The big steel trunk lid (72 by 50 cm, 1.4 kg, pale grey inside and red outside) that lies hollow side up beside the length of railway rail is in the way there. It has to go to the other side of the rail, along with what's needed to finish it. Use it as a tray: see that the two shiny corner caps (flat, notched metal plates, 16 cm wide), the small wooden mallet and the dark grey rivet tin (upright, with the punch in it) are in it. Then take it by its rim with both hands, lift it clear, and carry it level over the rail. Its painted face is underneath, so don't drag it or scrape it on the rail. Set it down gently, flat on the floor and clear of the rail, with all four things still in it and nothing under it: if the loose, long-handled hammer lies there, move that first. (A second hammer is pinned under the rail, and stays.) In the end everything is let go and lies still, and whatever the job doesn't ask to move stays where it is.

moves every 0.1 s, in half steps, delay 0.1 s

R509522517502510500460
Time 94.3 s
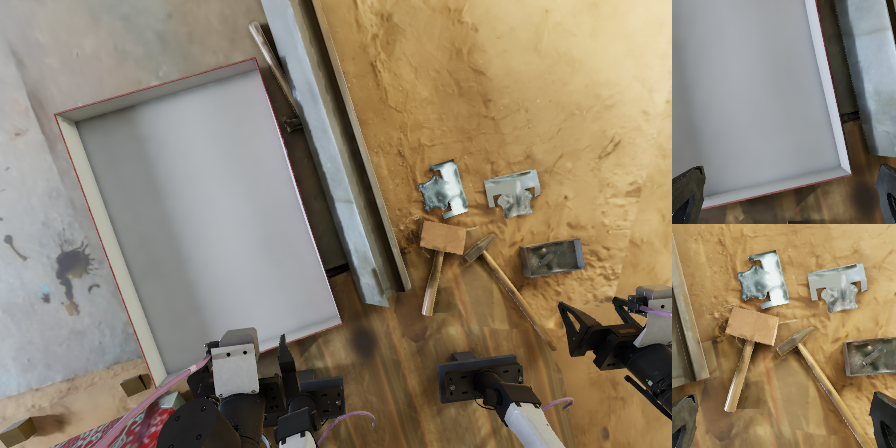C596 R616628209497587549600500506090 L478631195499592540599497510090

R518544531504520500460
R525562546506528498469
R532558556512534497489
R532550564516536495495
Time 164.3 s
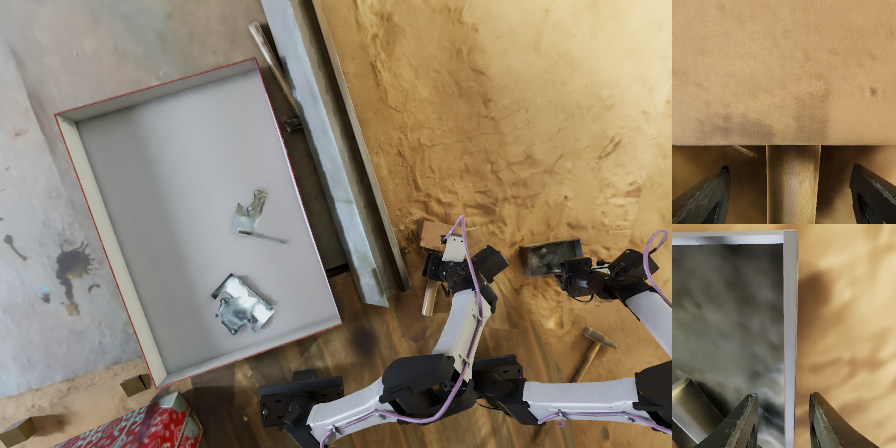C596 R684727199509600501513500401026 L592730208504600503598496480062

R489508491 L504504504
R489506491 L504502504
R489506491 L504500504
R487506491 L504500504
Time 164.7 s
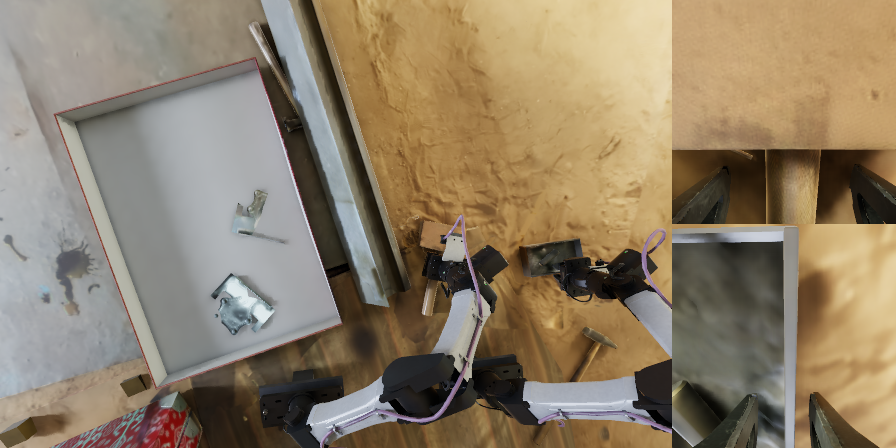C596 R684727199509600501513500401026 L592731208505600503598496480062

R488506493 L504500504
R489506491
R488506493
R488506493
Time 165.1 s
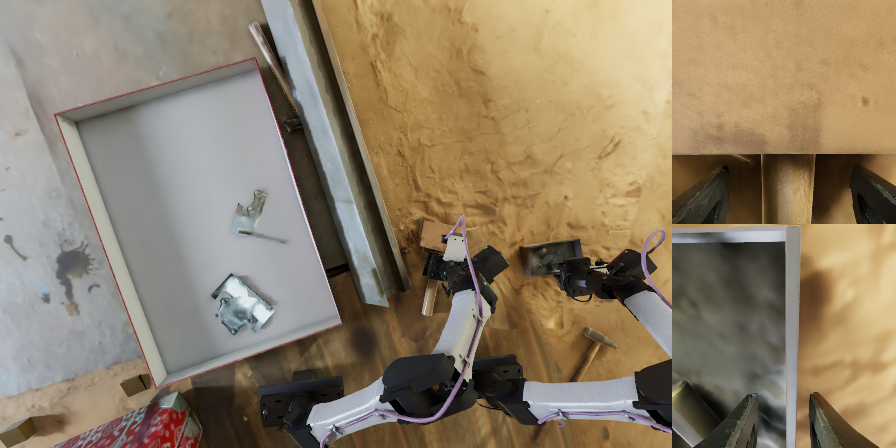C596 R684728199510600501513500401026 L593731208505600505598496480062

R488506493
R489506491
R488506493
R489504491
R488502493
R489502491498500504474 L498500498500500500460
R489502491498500504474 L498500498500500500460
R489504489496500504490 L498500498500500500460
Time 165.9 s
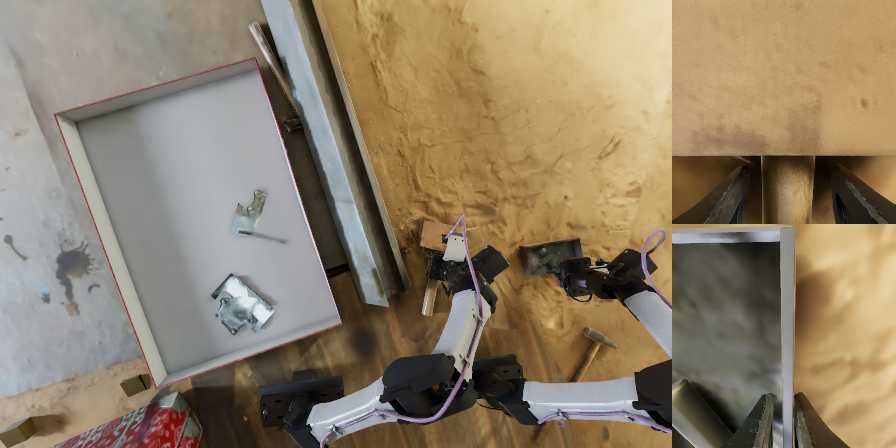C596 R684727199510599501512500401006 L592731209505600505598496480034

R490504495 L498500496498500498475
R492504495 L498502496498500500476
R492504495 L498502496498500500476
R492478495 L498474496
R492452495 L498446496
R486410495 L494404498
R478370496500496504498 L488364499
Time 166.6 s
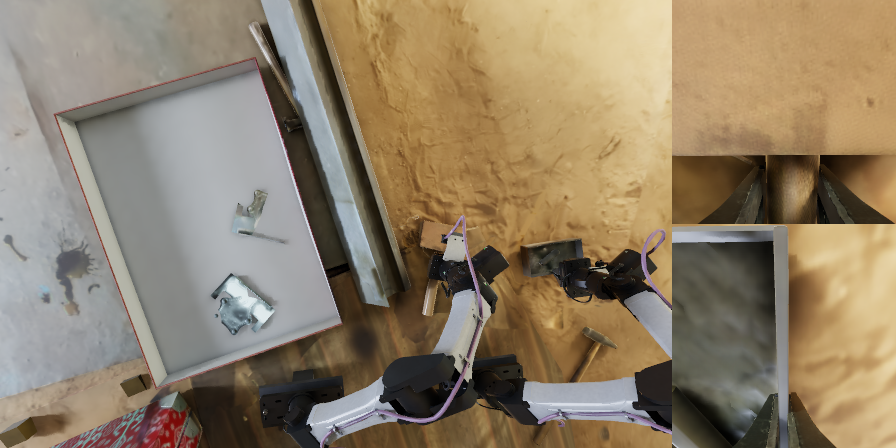C596 R683727198509600499512498401003 L592730208504600505598497480025

R456352505504488500498 L470332506
R478370525511488491498 L485348515507500492490
R462382531515482489498 L476342524511498489490
R450410525513478491498 L462362527511498491490
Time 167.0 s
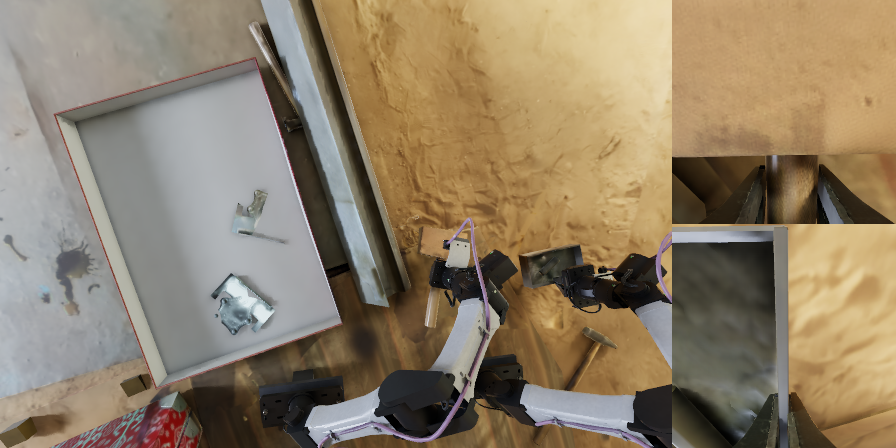C596 R674714195505600495517495402003 L588717206502600501598499481025

R437422516511476493498 L446374522508498495490
R441426518511476493498 L446380522508500495490
R472432526515484491498 L466396522511502493490
R486436531517488489498 L477404520511502493490
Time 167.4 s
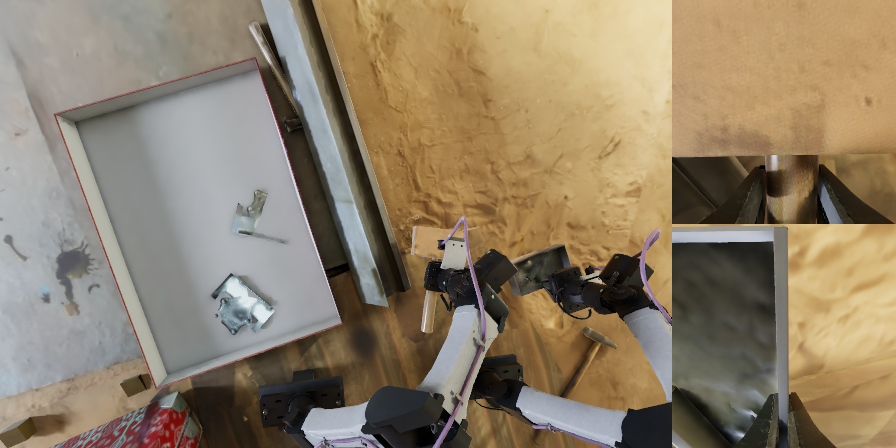C596 R660709194503600494529493405003 L580706207501600501599499483025

R492438532519488487498 L481412519511504493490
R490440529517488487498 L477416518511502493490
R490442531517488489498 L477416518511502493490
R498446532517492489498 L481416521513502491490
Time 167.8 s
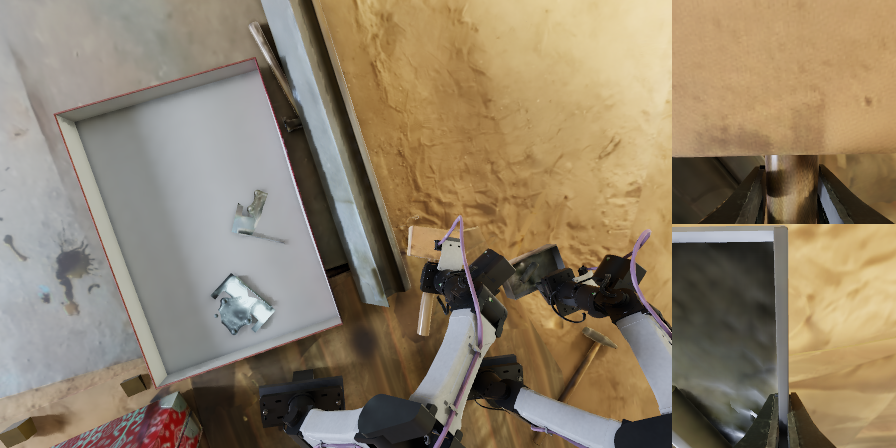C596 R655707194503600495535494406003 L576702207500600501599500483025

R502448530517494489498 L487420521513502491490
R502448528517494489498 L491422519513502491490
R502448528517494489498 L491426519513502491490
R502448528517494489498 L489426519513502491490
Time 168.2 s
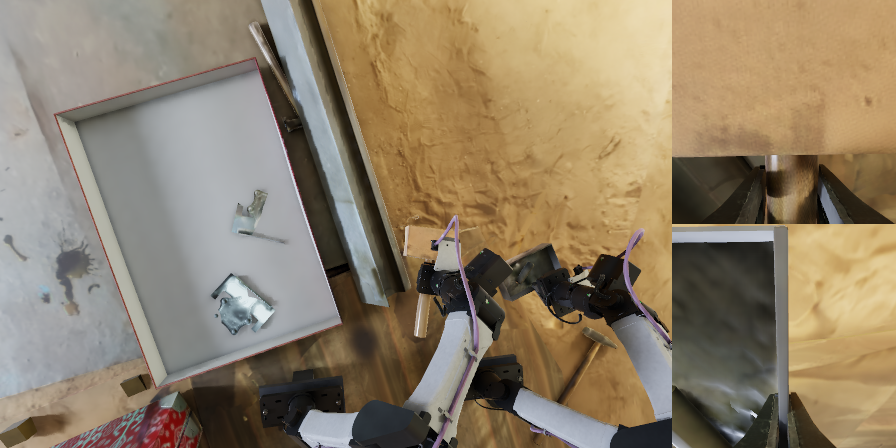C596 R652706194504600496538495408003 L573699208501600501599500483025

R504450528515496491498 L489428517513502491490
R510452529515496491498 L495430520513502491490
R514454529515498491498 L501434520513502491490
R518454529517500491498 L503436518513502491490
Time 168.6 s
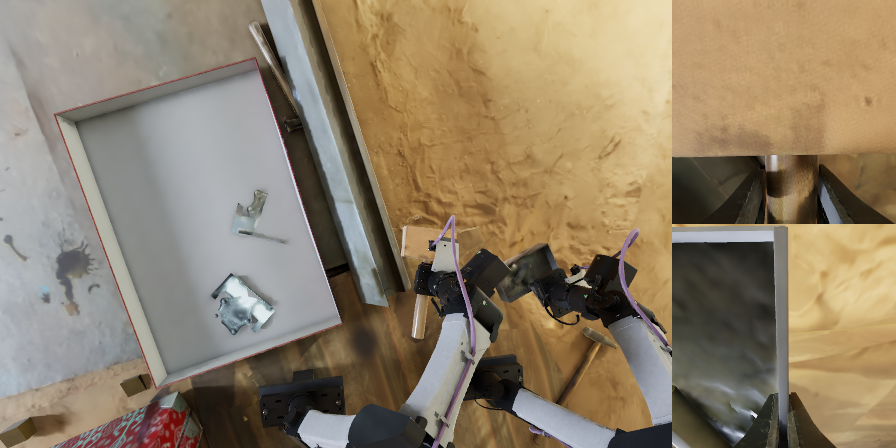C596 R649705194504600495541494409003 L571697208500600501599500483025

R520454531517500489498 L503438518513502491490
R520454531517500489498 L503438520513502491490
R520454531517500489498 L503442518511500491490
R518458529517500491498 L505456516509500493490
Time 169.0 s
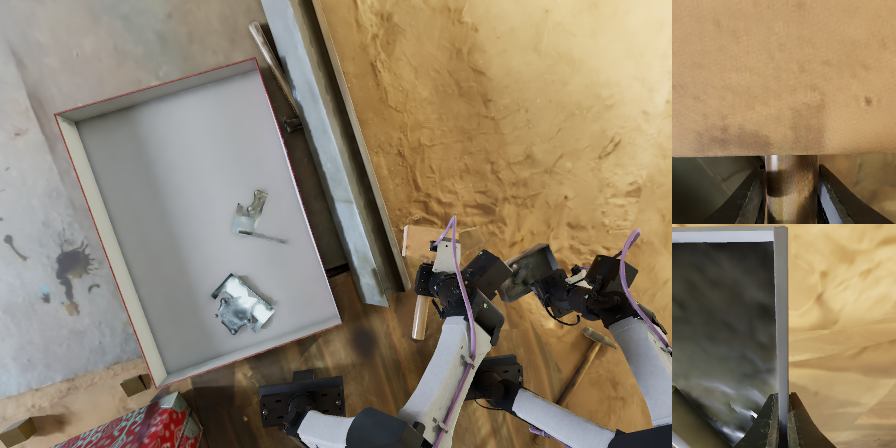C596 R650704195504600496541495409003 L571694208502600503598498483025

R516468525513500493498 L505474512506500496490
R513480521508500495498 L507490509
R509492515 L504500504
R505498508 L504502502
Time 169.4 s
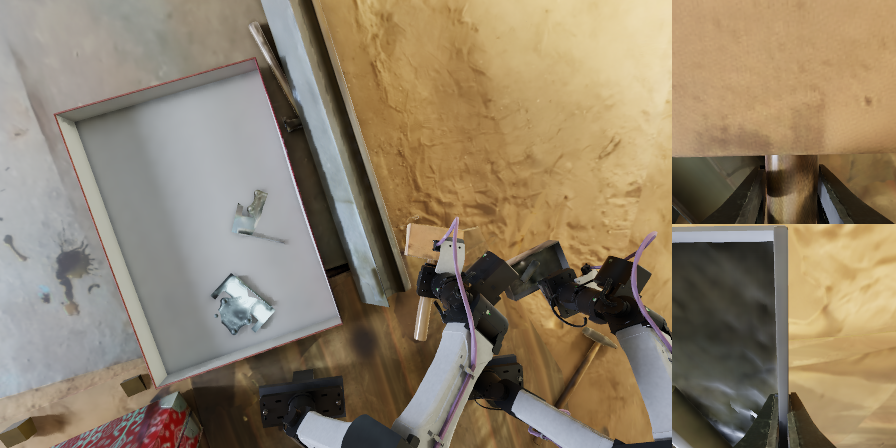C596 R651699197507600502540499409003 L571689209504600505598497483025

R504500504 L504502502
R504500504 L504502502
L504502502
L502504500
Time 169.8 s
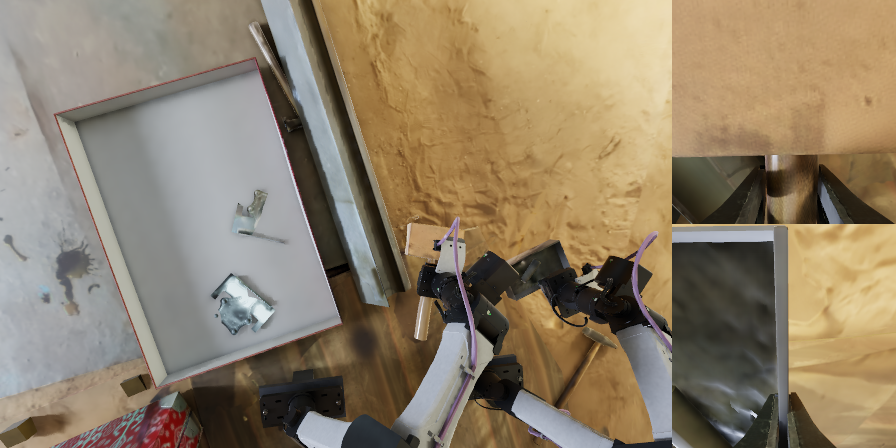C596 R651699198507600502540499409003 L571689210504600506598497483025

L500506500
L500506500
L500506500
L500506500
R474494500500492500498 L474498496
R446488500500484500498 L446490492
R418482498500478500498 L421484486500498500490
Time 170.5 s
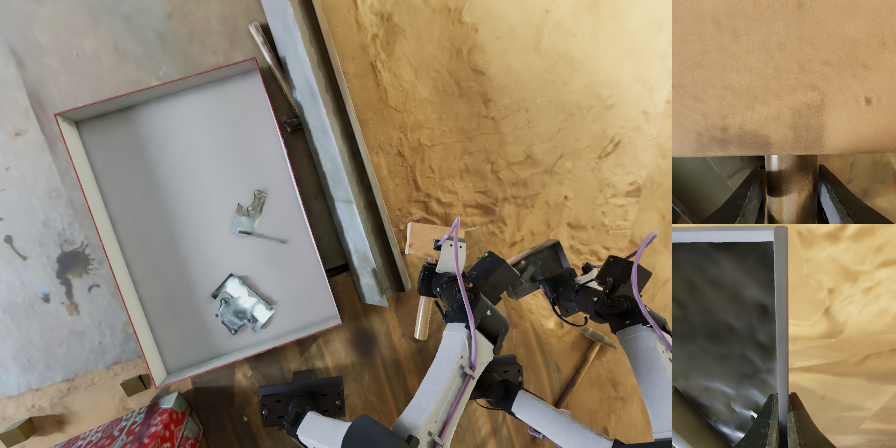C596 R650699199508600503542499409003 L571689210504600506598497482025

R403482487498476504498 L405472487502496500490
R405490475494480504498 L410466492
R408494470492482505498 L416474492504498496490
R408496470492484505498 L416486490
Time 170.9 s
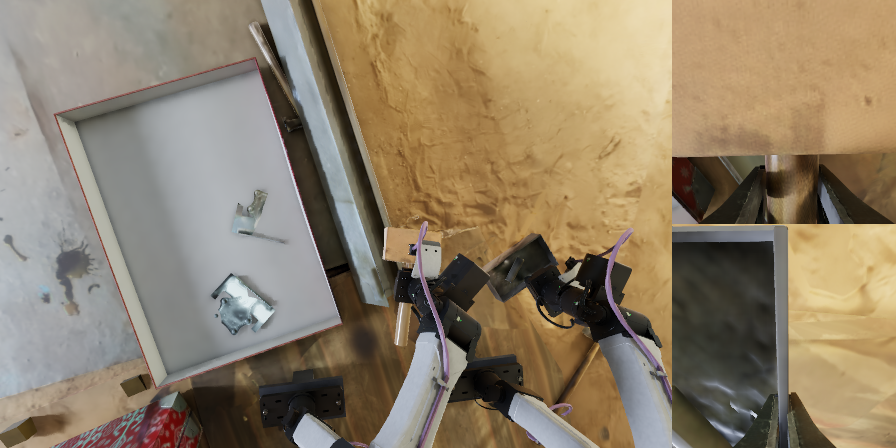C596 R637694201509599507556501417003 L556686208503600506599498486025

R414496472492484503498 L417496486502500498490
R414494474494484504498 L415500484
R414494474492484503498 L417500484502500498490
R418496472492484501498 L421498486
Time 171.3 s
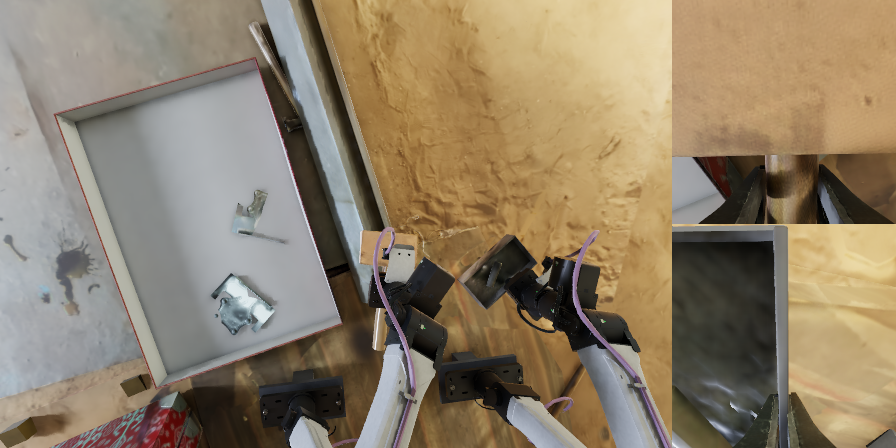C596 R622691201507599508567501426003 L542685206502600506599499488025

R418496472492484501498 L421500486
R417492476492484501498 L419502486502502496490
R423490479494486502498 L421504484
R423486485496486500498 L423506483502502496490
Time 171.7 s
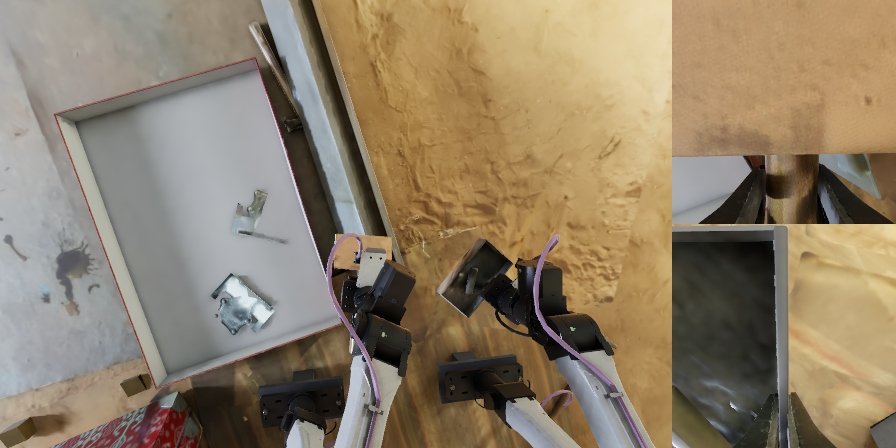C596 R608689199506600507577500436003 L527685205501600508600500491025

R422480493498486500498 L423506483
R422480497500486500498 L427508483
R422484497498484500498 L425510483500504496490
R422494495496484500498 L427514483500504496490
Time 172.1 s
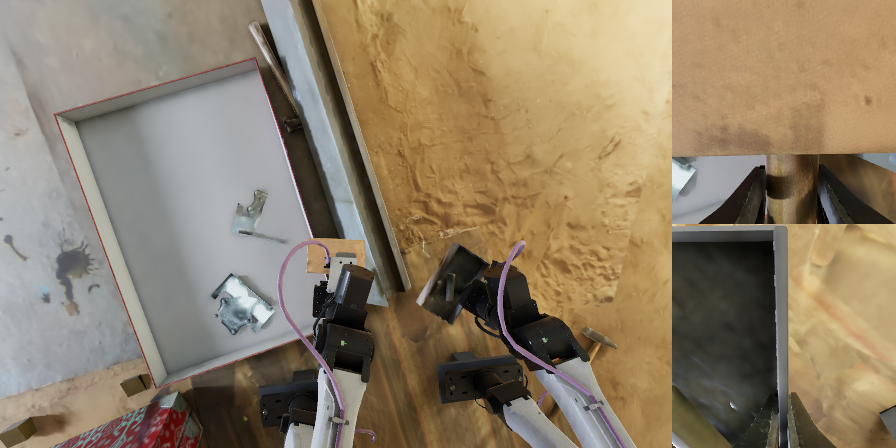C596 R593685199504600509584502446003 L513685203500600508600500493025

R424502491492484497498 L429516483500504496490
R422508491492484497498 L429520481502506496490
R420510492492482497498 L429522483502506494490
R422510495494484498498 L433522485502506494490
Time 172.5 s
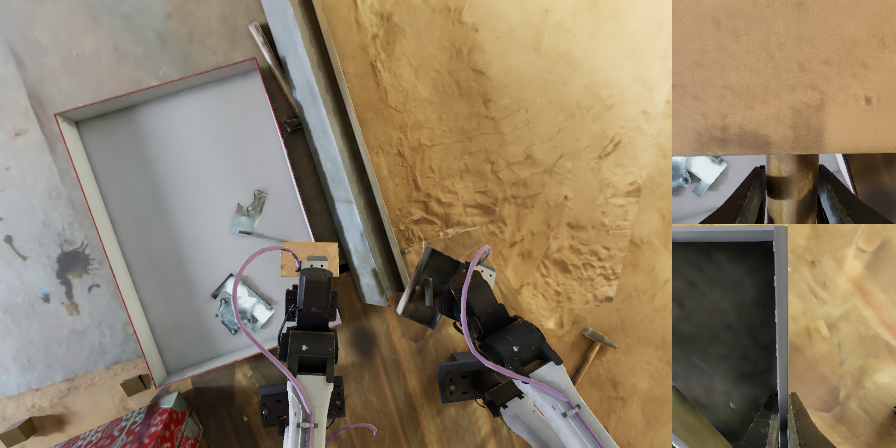C596 R580683199502600509590502457003 L499687201499600508600502496025

R420510496496482498498 L433524487502506494490
R420512496496482498498 L433524487504508494490
R422512495496482496498 L435526487504508494490
R420514496494482496498 L435526485504506494490
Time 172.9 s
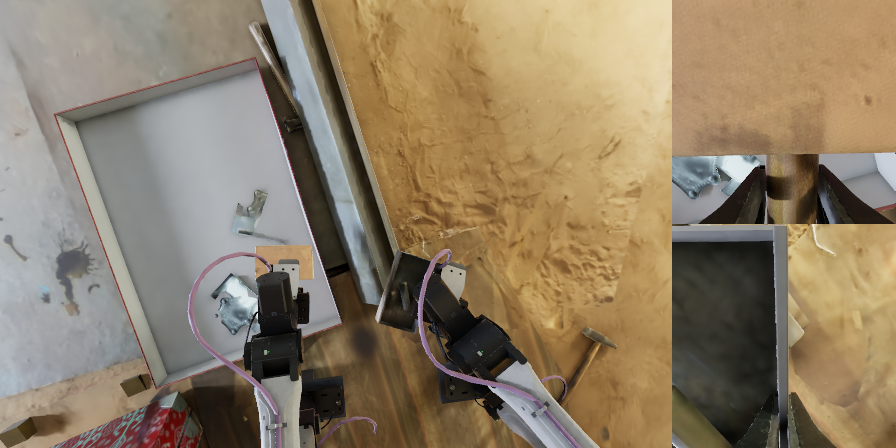C596 R565683199501600509595502469003 L485690200498600509600502498025

R420514496494480496498 L435528487505508492490
R424514497496480496498 L439530490503508492490
R422514495496480496498 L437536488501508492490
R422514493496478496498 L439540488501508492490
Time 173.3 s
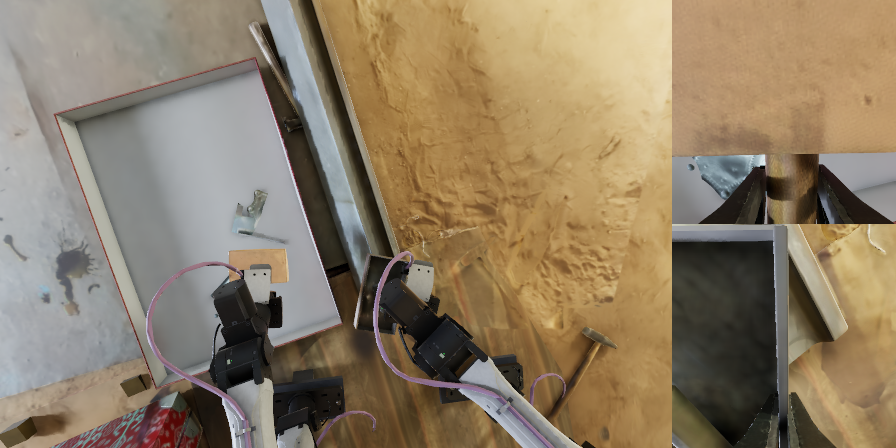C596 R551683199500600509598502481003 L471692198497599510600503500025

R422514495496478496498 L441538490503506490490
R422522495496478496498 L436534496505506492490
R422528495494476496498 L434532499505506492490
R426534493494476494498 L436528504507506492490
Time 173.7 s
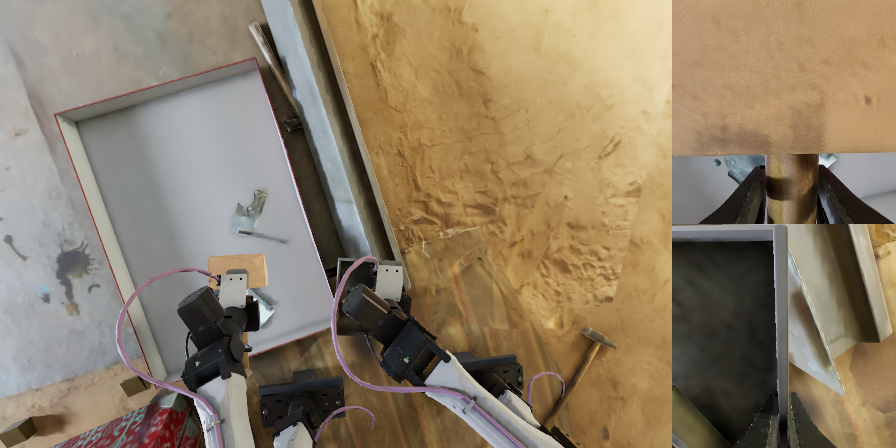C596 R536683199498600509600503493003 L458696194497600508600503501025

R428544493494476494498 L431528507509506493490
R430552491496476494498 L431528507509506493490
R434556491496476494498 L435530506509506491490
R434560493496476496498 L435536506509506491490
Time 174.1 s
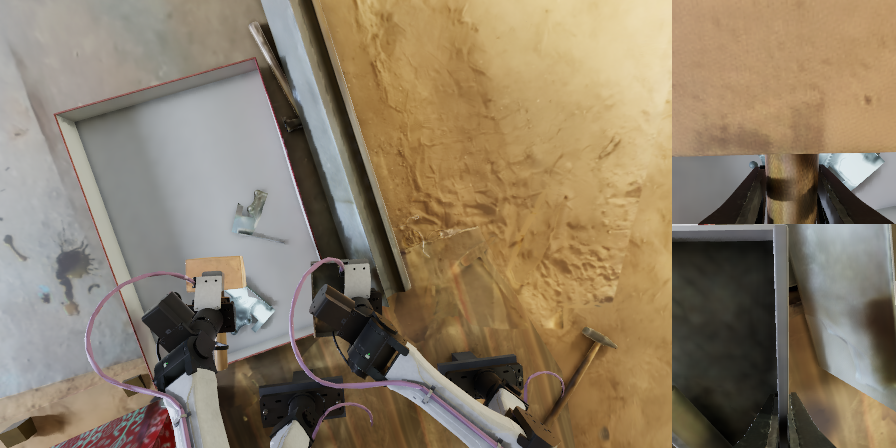C596 R523688199498600509600502505003 L445700192496600508600504503025

R434562495496476496498 L438540504509506491490
R436560496496478496498 L440542504509506493490
R440568496496478496498 L440544504511506493490
R444576492496478496498 L440546504511504493490
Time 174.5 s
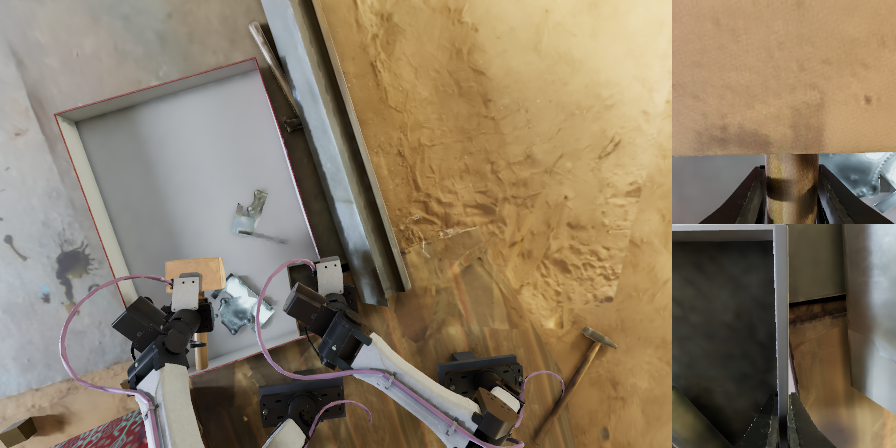C596 R511696199497600508599502516003 L432705191496600508600504504025

R453580491496480496498 L441548506511504491490
R463590491496484496498 L443554506511504491490
R470590494496488498498 L451556507511504491490
R478584496498490498498 L462554505511504491490
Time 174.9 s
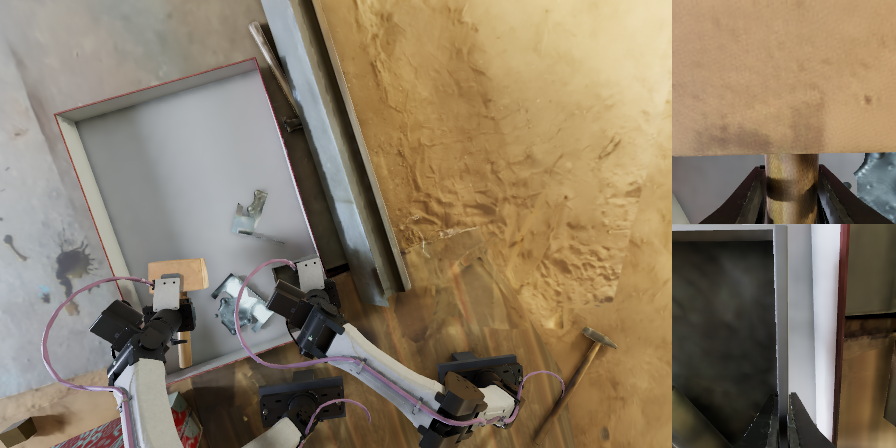C596 R503707199498600507597501524003 L420711190495600509600504505025

R482568497498492500498 L476546506511504491490
R486558497500494500498 L487544509511504491490
R488548497 L495542512511504491490
R490544497 L501540512511504491490
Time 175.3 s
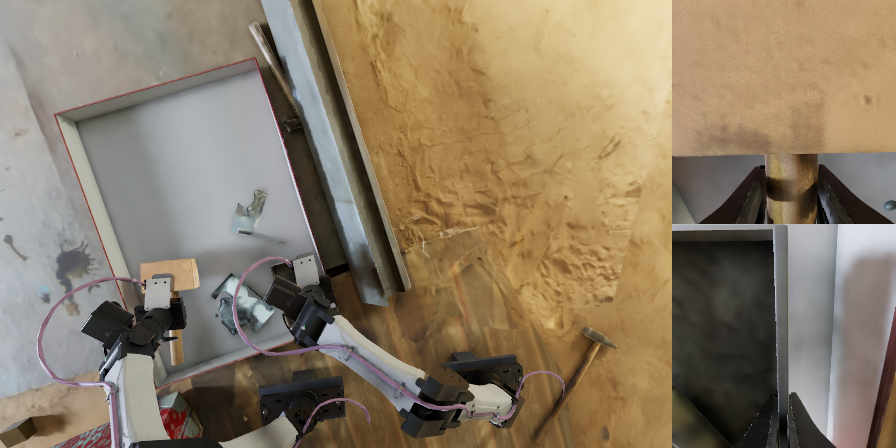C596 R501716198498600506596500527003 L413717189495599509600505505025

R492544497 L503538510511502489490
R496542498 L505534510511502489490
R500540496 L505530510511502489490
R500538496 L507528511511502491490
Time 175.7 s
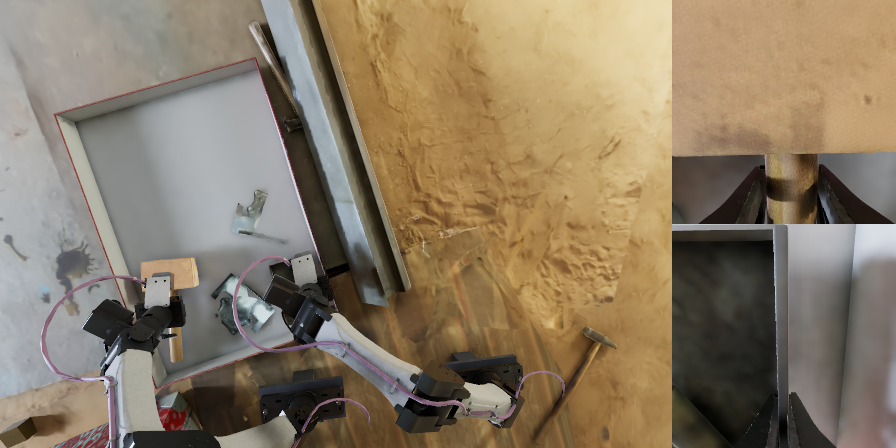C596 R500720199497600507596501527003 L411721189495599509600505504025

R500536496 L511530511511502491490
R500540494 L511532511509502489490
R502536494 L513530509509502489490
R505532492 L516526507509502489490
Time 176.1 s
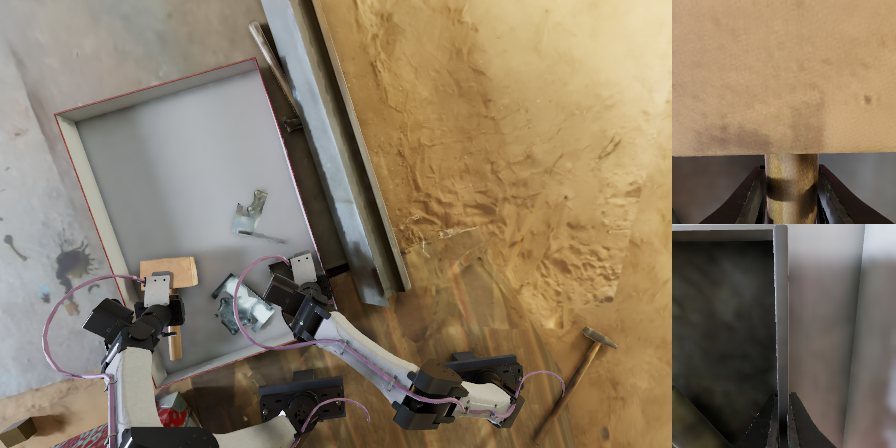C596 R499722199497600507596501527003 L410723189494599509600505504025

R505528492 L518520507509502489490
R505526492 L518518507509500489490
R505526492 L518518507509500489490
R507526492 L518518507509500489490
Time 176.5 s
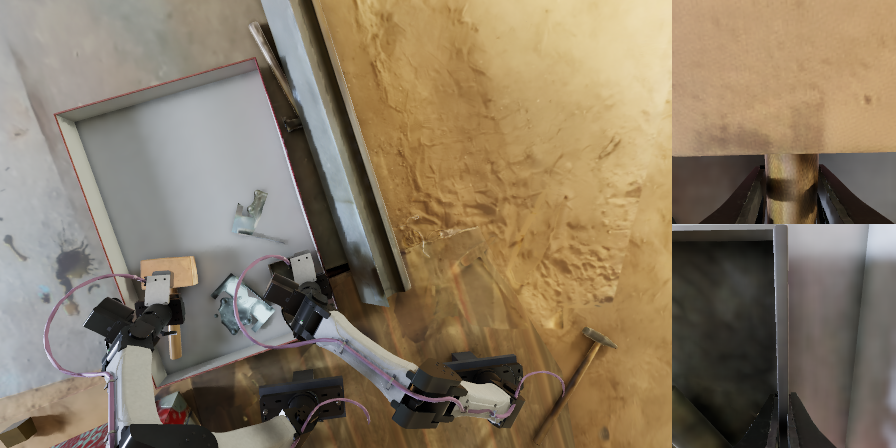C596 R499722199496600507596501527003 L410723189495599509600505504025

R507522492 L518516505509500489490
R506516494 L514512503507500492490
R504508496 L510506503504502494490
L508502501
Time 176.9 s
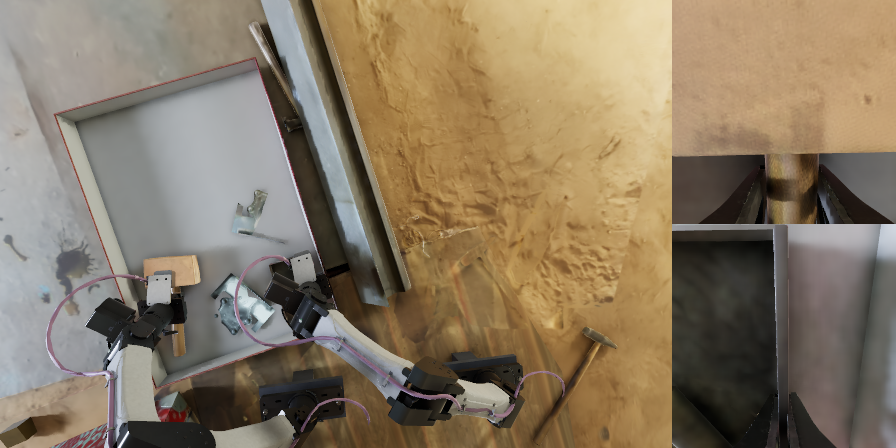C596 R500725198498600506596500528003 L411725190498599513600501504025

L508504499
R504502498 L506504496
R504502498 L506504496
R504502498 L506504494
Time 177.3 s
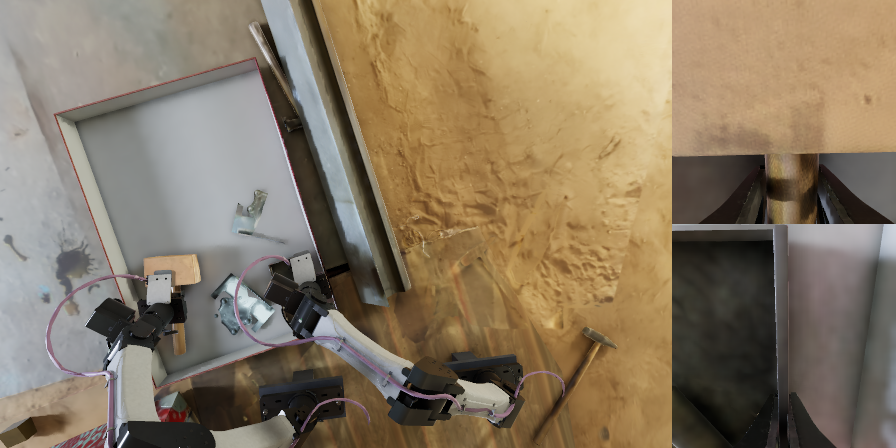C596 R499725198497600507596501528003 L412725191499599514600500504025

R504502498 L504502494
R504502498 L504502496
R504502498
R504502498
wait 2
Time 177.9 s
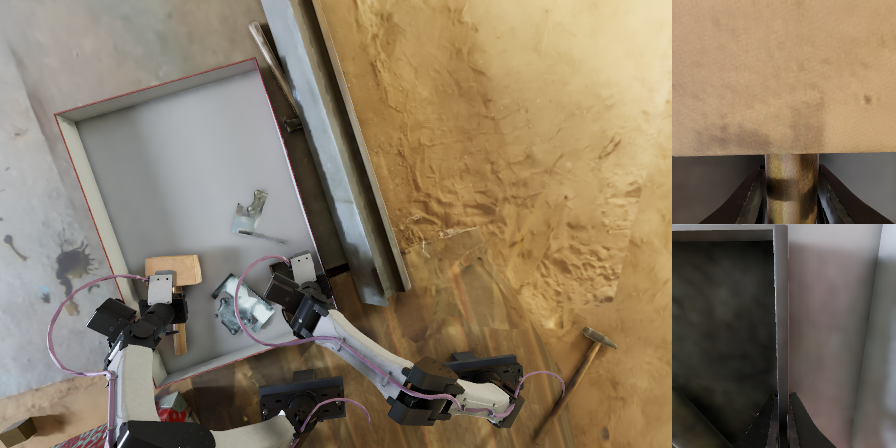C596 R500725198498600506596500528003 L412725190499599514600500503025

hold
hold
R500498500500500502520 L500500498498498500526
R500498500500500502520 L500500498498498500526
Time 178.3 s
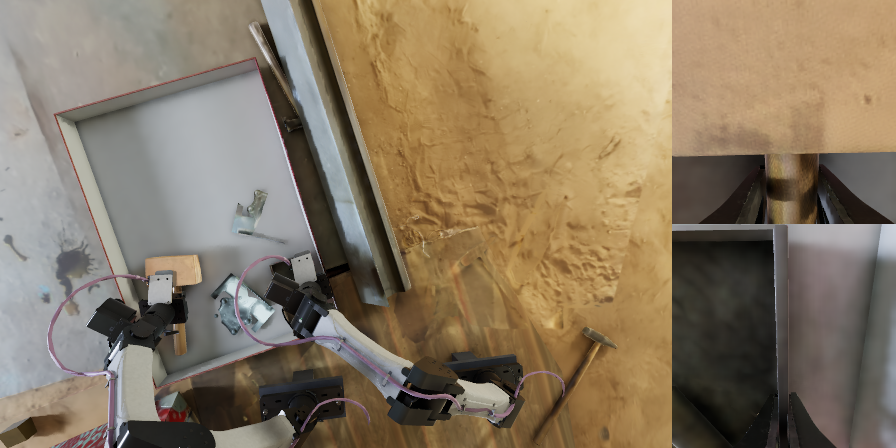C596 R500726198498600506596500528005 L412725190499599514600500503026

R502498500500500500514 L500500498500498500522
R508498501
R510498501
R510498501
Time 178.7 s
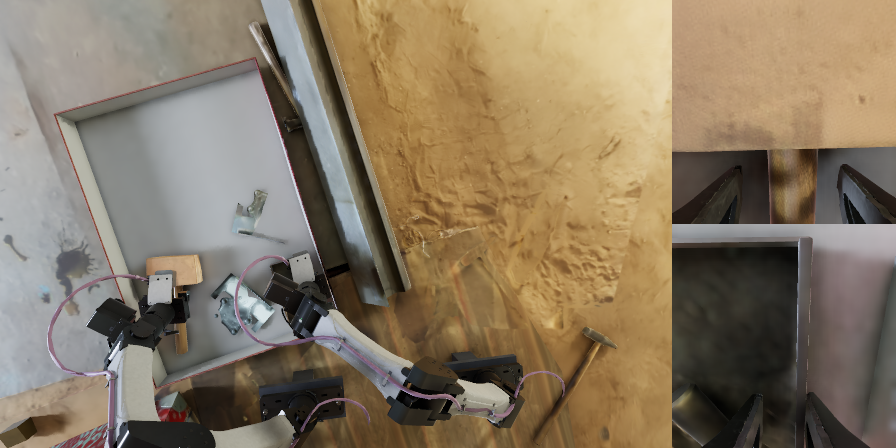C596 R498726198495600506596503528021 L412725190499599514600500503049

R510476501 L500480498
R508452501 L500460498
R506426504 L500436498
R502406506 L496412500
